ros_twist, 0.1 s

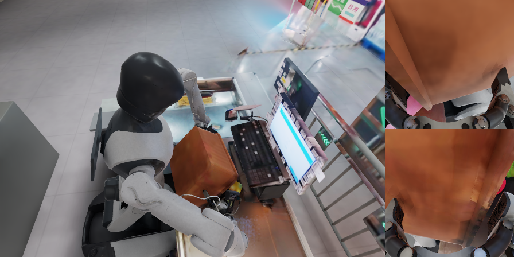R 304 -170 178, -13 99 -5, 82 7 -57, 121. L 273 94 168, -29 -96 -2, -73 20 65, 121. Camera 123 -588 1138, 12 65 -75, 99 -17 0

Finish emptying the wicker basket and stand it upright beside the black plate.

right_twist: {linear: {x: -0.007, y: 0.003, z: 0.060}, angular: {x: 0.00, y: 0.00, z: 0.00}}
right_gripper: {position: 0.121}
left_twist: {linear: {x: -0.003, y: 0.002, z: 0.062}, angular: {x: 0.00, y: 0.00, z: 0.00}}
left_gripper: {position: 0.121}
